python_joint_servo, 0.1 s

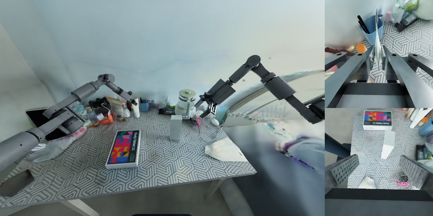R joints -38 51 75 -86 97 97 -49, 541 -200 275, -3 57 -82, 100 7 2, 81. L joints 10 81 -59 -30 -63 64 20, 822 227 147, 43 -39 -82, -67 -74 0, 14. Torso joints 26. Base. Camera 55 0 650, 81 0 -58, 0 -100 0
right.servo_j([-0.660, 0.886, 1.309, -1.501, 1.687, 1.692, -0.851])
right.gripper.move(0.081)
left.servo_j([0.183, 1.417, -1.025, -0.523, -1.093, 1.118, 0.340])
left.gripper.move(0.014)
torso.move(0.026)
base.move(0.000, 0.000, 0.000)

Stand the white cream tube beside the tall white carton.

left.servo_j([0.183, 1.368, -1.027, -0.640, -1.093, 1.205, 0.275])
left.gripper.move(0.002)
base.move(0.000, 0.000, -0.001)
